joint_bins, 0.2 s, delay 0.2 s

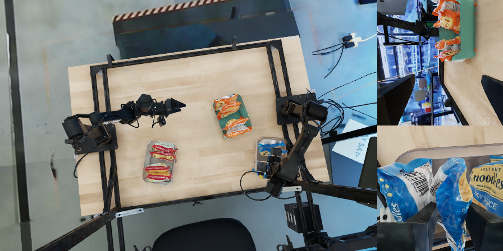R joints 59 103 73 -65 1 75, -255 -303 87, 8 -3 -100, 96 -27 9, 27. L joints 20 83 26 40 21 95, 68 68 155, -5 -96 -29, 0 29 -96, 79. Camera -209 74 1448, 15 -2 -99, -15 -99 0

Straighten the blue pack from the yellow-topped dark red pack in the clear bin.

128 127 130 125 128 128 87 128 128 128 128 128 128 254
